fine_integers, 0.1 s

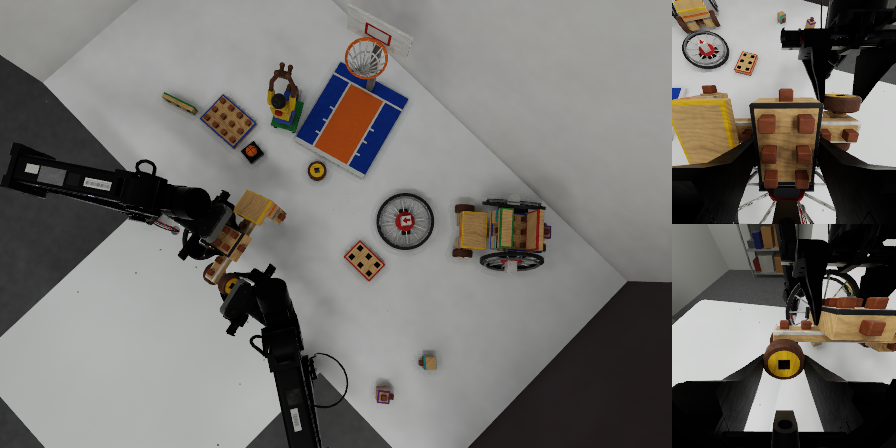R 56 -33 196, -24 79 -57, 97 23 -9, 51. L 121 45 205, 7 -64 -77, -97 -23 10, 63. Camera 244 -179 1233, 8 7 -99, 71 -70 0
5603,-3332,19558,-14394,-17362,-6481,5147,12115,4540,20499,20391,-15532,6402,6307

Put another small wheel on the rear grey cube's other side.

5555,-3414,19561,-14355,-17445,-6463,1006,11900,4879,20303,20445,-15586,6281,2220
